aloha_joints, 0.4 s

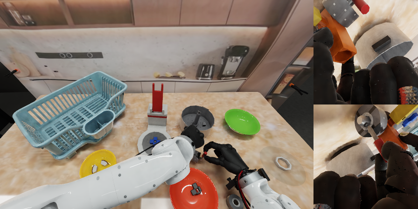R joints -110 -66 90 -93 -37 -19 -3, 409 -196 88, 24 91 -34, -96 26 1, 9, tips 3 -142 180, -3 -157 180, -10 -141 106, 3 -138 95, 18 -131 88. L joints 53 -83 -18 -80 81 8 -30, 437 -153 78, -6 -16 -98, 87 -50 3, 25, tips -4 135 181, -2 172 178, -14 141 92, 4 140 85, 17 139 82. Camera 170 -9 615, 70 1 -71, 1 -100 0
[0.923, -1.449, -0.306, -1.391, 1.419, 0.135, -0.522, 0.27, -0.004, 0.135, 0.181, -0.002, 0.172, 0.178, -0.014, 0.141, 0.092, 0.004, 0.140, 0.085, 0.017, 0.139, 0.082, -1.923, -1.147, 1.563, -1.623, -0.649, -0.337, -0.050, 0.10, 0.003, -0.142, 0.180, -0.003, -0.157, 0.180, -0.010, -0.141, 0.106, 0.003, -0.138, 0.095, 0.018, -0.131, 0.088]

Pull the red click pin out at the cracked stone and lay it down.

[0.926, -1.448, -0.303, -1.384, 1.415, 0.129, -0.526, 0.06, -0.005, 0.136, 0.181, -0.002, 0.172, 0.178, -0.014, 0.141, 0.092, 0.004, 0.140, 0.085, 0.017, 0.139, 0.082, -1.946, -1.141, 1.576, -1.659, -0.638, -0.327, -0.038, 0.00, 0.002, -0.142, 0.180, -0.003, -0.157, 0.180, -0.010, -0.141, 0.106, 0.003, -0.138, 0.095, 0.018, -0.131, 0.088]
